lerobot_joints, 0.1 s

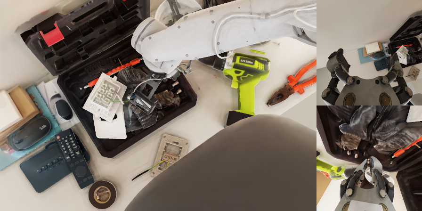R joints 5 -63 -28 -86 -31 -41 55, 413 -143 59, 1 -6 -100, 94 35 -1, 6. L joints 79 -53 -112 -124 36 -5 -76, 458 350 343, 79 -21 -58, -25 -97 1, 121. Camera 193 18 1012, 16 -10 -98, -54 -84 0
{"right_j1.pos": 4.6, "right_j2.pos": -62.9, "right_j3.pos": -28.1, "right_j4.pos": -86.0, "right_j5.pos": -31.4, "right_j6.pos": -40.9, "right_j7.pos": 55.0, "right_grip.pos": 5, "left_j1.pos": 79.1, "left_j2.pos": -53.0, "left_j3.pos": -112.1, "left_j4.pos": -124.5, "left_j5.pos": 36.3, "left_j6.pos": -4.8, "left_j7.pos": -76.4, "left_grip.pos": 100}

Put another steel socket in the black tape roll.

{"right_j1.pos": 9.1, "right_j2.pos": -63.9, "right_j3.pos": -27.5, "right_j4.pos": -92.0, "right_j5.pos": -24.2, "right_j6.pos": -37.4, "right_j7.pos": 60.7, "right_grip.pos": 0, "left_j1.pos": 79.1, "left_j2.pos": -53.0, "left_j3.pos": -112.1, "left_j4.pos": -124.5, "left_j5.pos": 36.3, "left_j6.pos": -4.8, "left_j7.pos": -76.4, "left_grip.pos": 100}
